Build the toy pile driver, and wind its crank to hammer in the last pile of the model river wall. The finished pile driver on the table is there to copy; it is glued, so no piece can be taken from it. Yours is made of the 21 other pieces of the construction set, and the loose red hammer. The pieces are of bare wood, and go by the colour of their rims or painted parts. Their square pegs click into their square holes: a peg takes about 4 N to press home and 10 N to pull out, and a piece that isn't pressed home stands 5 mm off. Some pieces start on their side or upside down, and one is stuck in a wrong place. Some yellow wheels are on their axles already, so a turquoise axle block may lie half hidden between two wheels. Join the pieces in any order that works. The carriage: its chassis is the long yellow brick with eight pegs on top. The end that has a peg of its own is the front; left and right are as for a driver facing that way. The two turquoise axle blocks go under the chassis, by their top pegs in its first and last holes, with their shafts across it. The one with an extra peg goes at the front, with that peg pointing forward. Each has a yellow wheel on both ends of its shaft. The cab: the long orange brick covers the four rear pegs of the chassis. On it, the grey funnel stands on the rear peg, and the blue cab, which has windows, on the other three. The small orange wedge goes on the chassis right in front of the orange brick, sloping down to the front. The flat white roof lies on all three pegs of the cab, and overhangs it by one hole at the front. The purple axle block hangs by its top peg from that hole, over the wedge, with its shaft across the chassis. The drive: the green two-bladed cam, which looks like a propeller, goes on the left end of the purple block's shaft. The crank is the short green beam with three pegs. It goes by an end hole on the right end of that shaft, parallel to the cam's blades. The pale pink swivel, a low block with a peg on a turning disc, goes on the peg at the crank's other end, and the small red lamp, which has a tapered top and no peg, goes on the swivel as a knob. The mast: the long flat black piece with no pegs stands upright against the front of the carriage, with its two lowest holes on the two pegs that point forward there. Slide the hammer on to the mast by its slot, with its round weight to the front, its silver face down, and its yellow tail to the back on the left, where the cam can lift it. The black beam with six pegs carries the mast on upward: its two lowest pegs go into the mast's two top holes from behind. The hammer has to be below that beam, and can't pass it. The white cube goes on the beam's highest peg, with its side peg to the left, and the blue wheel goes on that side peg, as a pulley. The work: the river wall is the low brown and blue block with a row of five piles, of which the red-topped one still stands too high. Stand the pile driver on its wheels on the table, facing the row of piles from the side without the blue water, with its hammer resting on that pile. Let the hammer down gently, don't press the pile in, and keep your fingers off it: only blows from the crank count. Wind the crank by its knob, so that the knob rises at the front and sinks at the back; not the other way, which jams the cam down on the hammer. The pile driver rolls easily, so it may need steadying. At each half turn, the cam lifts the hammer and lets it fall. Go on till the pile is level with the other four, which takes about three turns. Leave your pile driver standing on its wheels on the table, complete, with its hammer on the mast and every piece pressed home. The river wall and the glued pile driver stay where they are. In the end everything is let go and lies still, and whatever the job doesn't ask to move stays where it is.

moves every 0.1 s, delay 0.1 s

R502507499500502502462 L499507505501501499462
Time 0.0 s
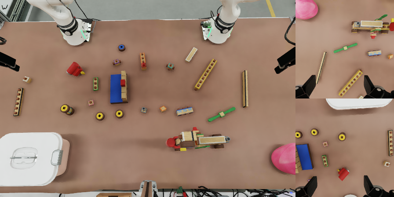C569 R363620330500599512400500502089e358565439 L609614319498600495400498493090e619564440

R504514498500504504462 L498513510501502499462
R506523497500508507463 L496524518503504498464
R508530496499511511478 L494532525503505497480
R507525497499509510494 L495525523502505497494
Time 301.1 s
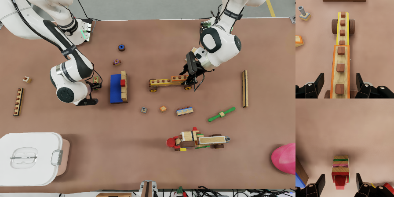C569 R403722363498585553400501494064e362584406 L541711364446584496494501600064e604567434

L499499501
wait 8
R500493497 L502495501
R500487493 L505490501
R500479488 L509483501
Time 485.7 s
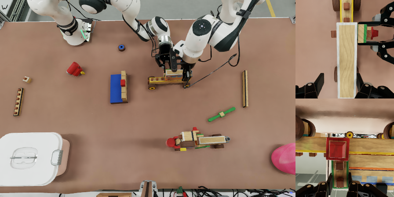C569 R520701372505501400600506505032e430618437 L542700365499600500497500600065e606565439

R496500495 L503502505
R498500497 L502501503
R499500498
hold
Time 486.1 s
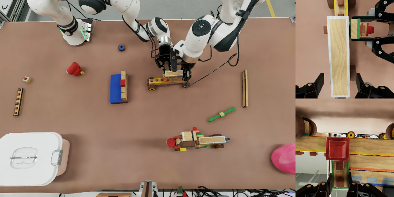C569 R520701371504501400600506504032e430618436 L543701366500600500497500600065e606565440

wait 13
L500490500
L500482500
L500472499
L499464499500500502500
L501466498499499505488
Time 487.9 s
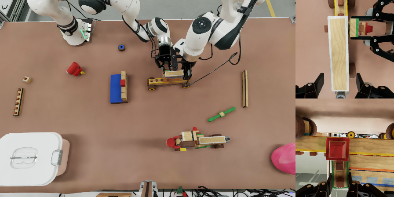C569 R519701370504500400600506504032e430618436 L544696366501600500497500600065e608564443

L503471498498498508488
L511481495497498511488
L518489494496497512500
L527496489495497514500
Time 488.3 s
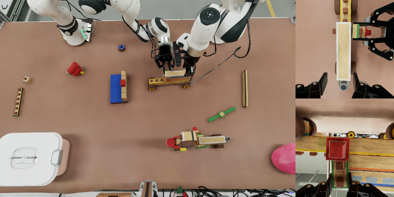C569 R520701370504501400600506504032e430618436 L544688364495600498494502600053e610563449

L533500486494496515500
L539504483494496515500
L542506482493496515500
L543509481494496514500
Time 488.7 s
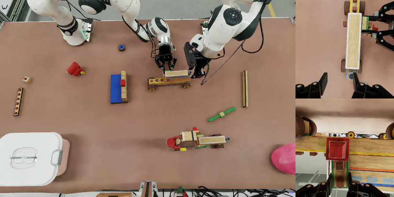C569 R520701370504501400600506504032e430618436 L553689360482598493489505599052e613562453

L543510480494496513500
L534508484495497510500
L533509483495497510500
L533510482495496510500
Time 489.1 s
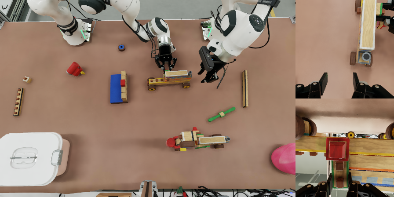C569 R520701370504501400600506504032e430618436 L566691355470595489484507598052e616562453

L537513479495496511500
L541518477495496511500
L542521475495496510500
L542525474496496509500
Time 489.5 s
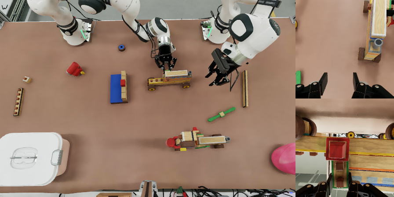C569 R519701370504501400600506504032e430618436 L576692350459590483479509597052e618562452

L529522480498497506500
L529522477499498507500
L531522473498497508500
L534522472498497508500
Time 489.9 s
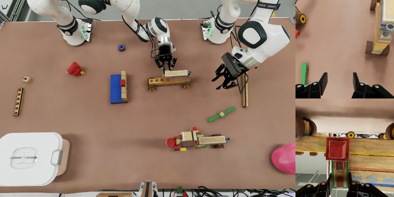C569 R519701370504501400600506504032e430618436 L585697346452585479475509596052e619563446

L540525470498497508500
L542527469498496509500
L534524473498497507500
L535526472498497508500
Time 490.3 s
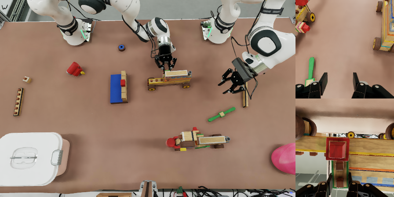C569 R519701370504501400600506504032e430618436 L595700341445580476471508595052e620564439

L536527471497497509500
L539528469497496510500
L542530469497496510500
L541532469497496510500
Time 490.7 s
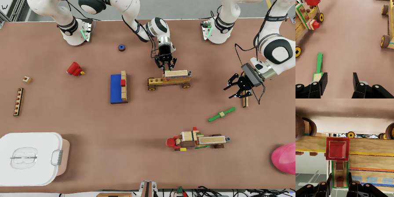C569 R519701370504501400600506504032e430618436 L604704335437573474468506594052e623568429

L539532469497496510500
L535533470497496510500
L532533470497496510500
L527534471497496511500
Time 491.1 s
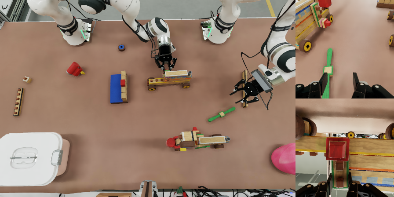C569 R519701370504501400600506504032e430618436 L613708329429564470464504593052e627574418

L522534472497496511500
L517530478497497508500
L509529481498498506500
L502526483498498505500
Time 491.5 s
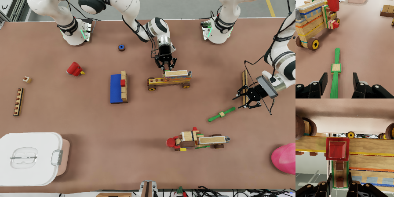C569 R519701370504501400600506504032e430618436 L617714323422554467461500592052e631582408

L498523484498498504500
L499521486497498503500
L501521489498498501500
L502520490498498500500
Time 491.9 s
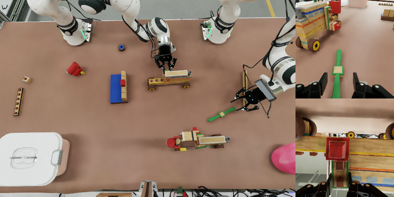C569 R519701370504501400600506504032e430618436 L615716321420550467461498592052e632585404

L501520491498498499500
L500519491498498499500
L500520491498498498500
L503520492498498498500
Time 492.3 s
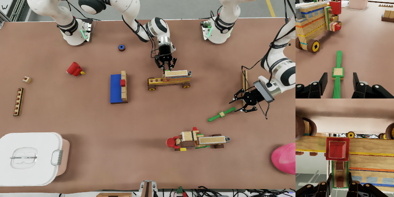C569 R519701370504501400600506504032e430618436 L613717319419549467461498592052e632586403

L506519493498498498500
L507519494499498497500
L508518494499498497500
L508518494499498497500
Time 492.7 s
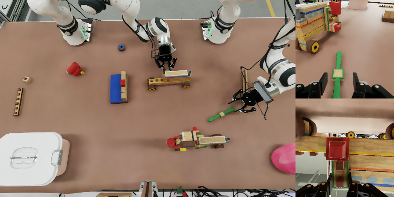C569 R519701370504501400600506504032e430618436 L612717319419548467461498592052e632587402

L508518494499498497500
L507517496499498498500
L505513497
L503507498
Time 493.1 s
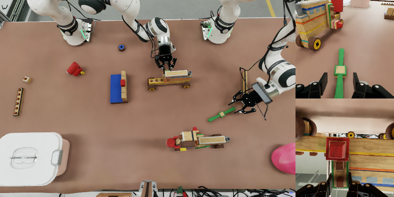C569 R519701370504501400600506504032e430618436 L613721318420549465459500591052e632589401

L502501499
L501497499
L501496500
L500496501
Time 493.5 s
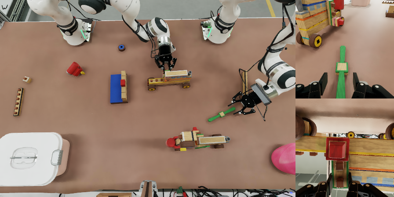C569 R519701370504501400600506504032e430618436 L614722317421550464459500591052e632590400

L500497502
L499497502
L499497502
L499497502
L499497502
L499497502
L495499500500500500512
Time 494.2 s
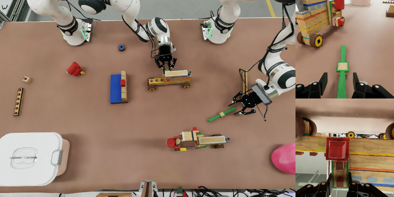C569 R519701370504501400600506504032e430618436 L614722317421550464459500591052e632590400

L490502499500500500512
L485505497500500500511
L482509495
L481513494
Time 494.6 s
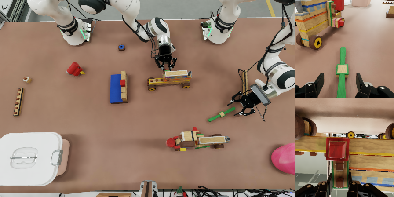C569 R519701370504501400600506504032e430618436 L612722316421549464459500591064e631590400

L481516493
L486516495
L488517495
L490517494
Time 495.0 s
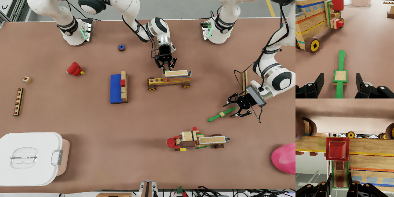C569 R519701370504501400600506504032e430618436 L607723315421550464459500591064e629591399

L491517493
L492516493
L492516492
L492516491
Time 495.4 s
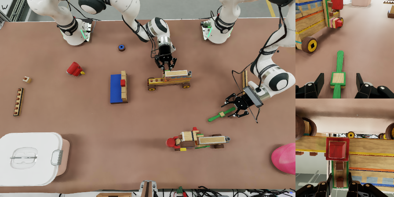C569 R519701370504501400600506504032e430618436 L604725315421550464459500591064e628591398

L492516491
L493516491
L495515492
L497514493
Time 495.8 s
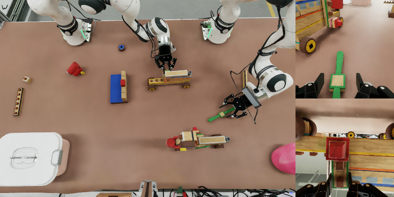C569 R519701370504501400600506504032e430618436 L602726314421550464459500591064e628592397

L498513493
L499512494
L499511494
L499508496
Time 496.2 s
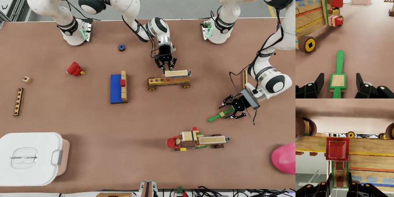C569 R519701370504501400600506504032e430618436 L601728313421550464459500591064e627593396

L501504497
L502500499
L502497500
L501496501
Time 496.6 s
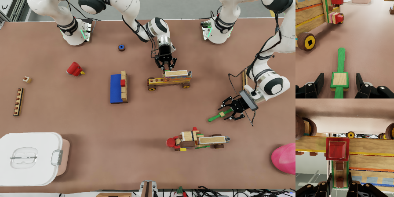C569 R519701370504501400600506504032e430618436 L602730312421550464459500591064e628596395

L500496502
L499496502
L498496502
L499496502
L499497502
L499497502
L500497502
L500497502500500499460
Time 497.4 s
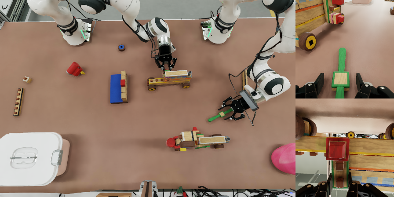C569 R519701370504501400600506504032e430618436 L602730312421550464459500591064e628596395

L500497502500500499460
L500498503500500499460
L499499503501500500460
L500500503501500499469
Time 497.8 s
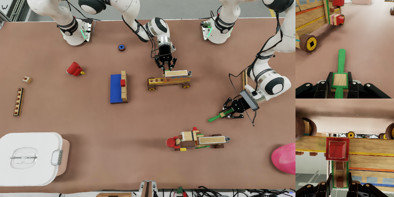C569 R519701370504501400600506504032e430618436 L602729312421550464459501591032e628595395

L500501502501500499470
L500501501501500499470
hold
hold
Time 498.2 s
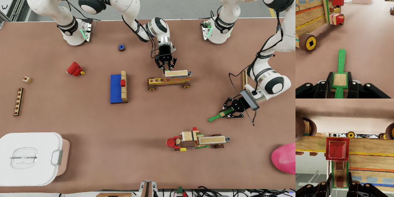C569 R519701370504501400600506504032e430618436 L602729312421550464459501591032e628595396

hold
hold
hold
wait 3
L500496500
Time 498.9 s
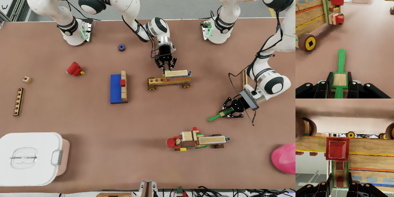C569 R519701370504501400600506504032e430618436 L601729312421550464459501591032e628594396

L500492500
L500487501
L500483502
L501479503
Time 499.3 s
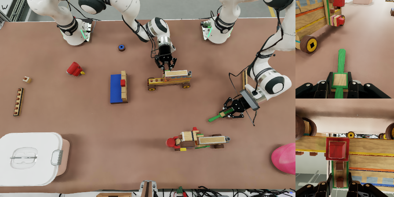C569 R519701370504501400600506504032e430618436 L601727311422550464458500591032e628593397

L501475504502501500490
L500474508507500499490
L499473512511500497490
L495473519515499496490
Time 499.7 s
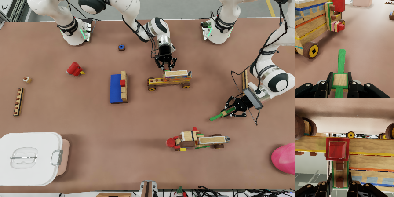C569 R519701370504501400600506504032e430618436 L601720312422552466458496591032e626588401

L491471525518498495490
L487471531519497495490
L485472534519497495490
L481473537520496494490
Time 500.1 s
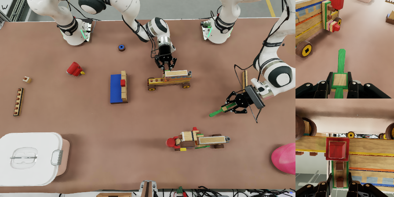C569 R519701370504501400600506504032e430618436 L598713318425561474456482588032e623581408

L479474538521495494490
L475476538521494493490
L472477537521494492490
L479483528515496494490
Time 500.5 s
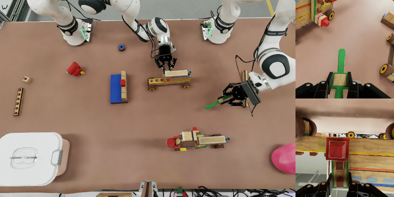C569 R519701370504501400600506504032e430618436 L591706328431571485449467580032e620573418

L477485525515495494490
L475487525517494493490
L480491519514495494490
L473490518515495493490
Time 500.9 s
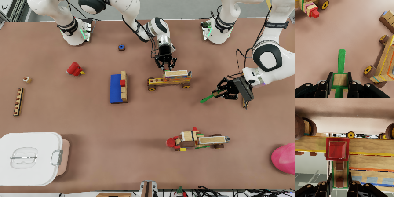C569 R519701370504501400600506504032e430618436 L583701337437578496441456568032e617569427

L468490518516494492490
L474492514513495493490
L469492511513494492490
L466493510515493490490
